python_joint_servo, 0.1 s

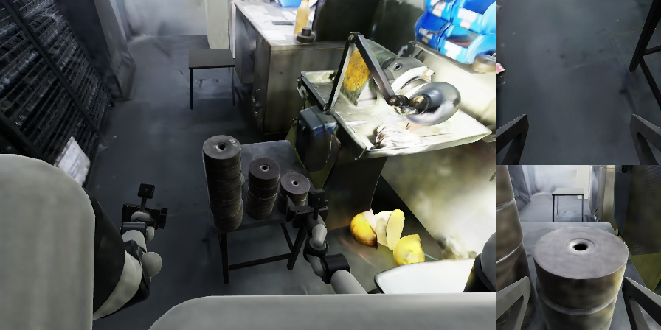R joints 18 12 -9 -87 3 -19 -3, 553 -145 112, 98 18 -10, 18 -98 0, 78. L joints -12 4 26 -41 -23 -1 -15, 577 361 -1, 75 10 -66, -2 -98 -18, 89. Torso joints 553. Base. Camera 64 58 723, 72 -5 -69, -3 -100 4
right.servo_j([0.317, 0.215, -0.156, -1.518, 0.054, -0.332, -0.046])
right.gripper.move(0.078)
left.servo_j([-0.201, 0.062, 0.457, -0.715, -0.403, -0.021, -0.259])
left.gripper.move(0.089)
torso.move(0.553)
base.move(0.000, 0.000, 0.000)

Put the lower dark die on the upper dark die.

right.servo_j([0.397, 0.263, -0.179, -1.620, 0.054, -0.343, -0.017])
right.gripper.move(0.090)
